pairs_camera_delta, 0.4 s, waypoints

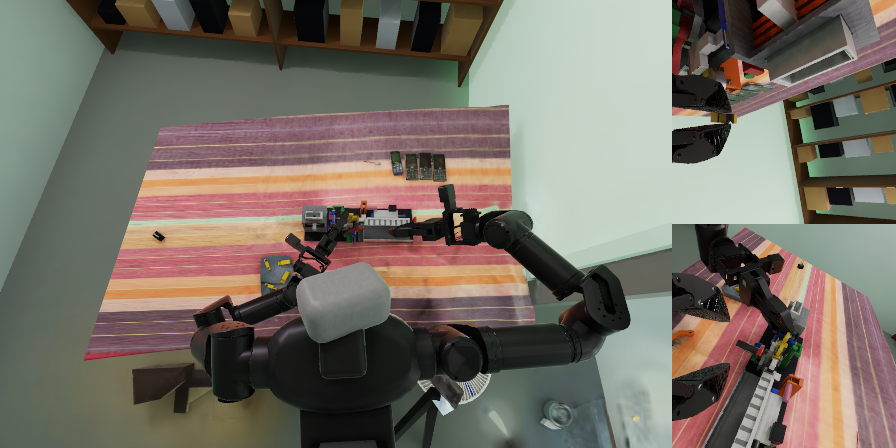R 195 18 1072, -71 2 71, 69 -22 69, 48. L 36 -33 1178, 51 -79 35, 21 -28 -94, 11. Camera 1286, -2 -30 -96

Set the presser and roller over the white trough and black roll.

R: position x=+0 y=+0 z=+0 grip=+1 | L: position x=-6 y=+2 z=+6 rotation rx=-0.2 ry=+5.5 rz=-1.8 grip=-11
